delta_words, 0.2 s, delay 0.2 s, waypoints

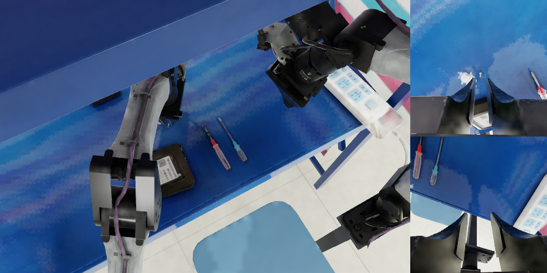R 185 694 415, -33 91 24, 60 1 80, 39. L -89 813 419, 4 97 25, 99 0 -16, 18. Camera 841, 0 91 42, 100 0 0

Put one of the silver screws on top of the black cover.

R left 1 down 1 tipaway 0 open 1 L down 16 away 3 cw 2 close 1
